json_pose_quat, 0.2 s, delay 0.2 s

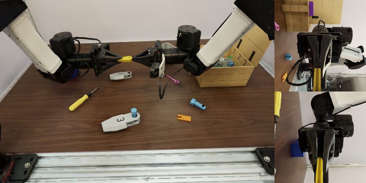R 324 20 136, -2 100 -2, 2 2 100, 0. L 327 82 133, 3 -100 0, 1 0 100, 7. Camera -215 10 454, 75 1 -66, -1 -100 -3
{"right": {"position": [0.324, 0.020, 0.136], "rotation": [0.015, -0.001, -0.714, -0.700], "gripper": 0.000}, "left": {"position": [0.327, 0.082, 0.133], "rotation": [0.708, 0.706, 0.013, 0.009], "gripper": 0.007}}

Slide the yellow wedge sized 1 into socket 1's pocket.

{"right": {"position": [0.319, 0.030, 0.137], "rotation": [0.010, 0.007, -0.711, -0.703], "gripper": 0.052}, "left": {"position": [0.320, 0.076, 0.135], "rotation": [0.709, 0.705, 0.000, 0.001], "gripper": 0.000}}
